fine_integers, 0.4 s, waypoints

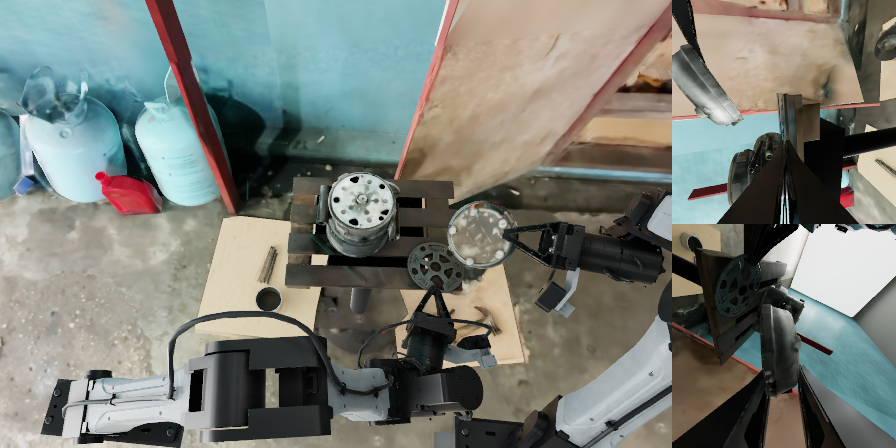R 300 -272 114, 23 95 -20, -36 27 89, 30. L 227 -174 12, 97 -18 -19, -18 7 -98, 3. Camera 7 -26 760, 41 4 -91, 9 -100 0
29978,-27201,11386,-2084,21420,16687,3026,22726,-17378,1247,-12087,15073,-12097,278

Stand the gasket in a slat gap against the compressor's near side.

29956,-27191,11286,-1950,21472,16715,0,22721,-17450,1307,-12111,15075,-12243,0
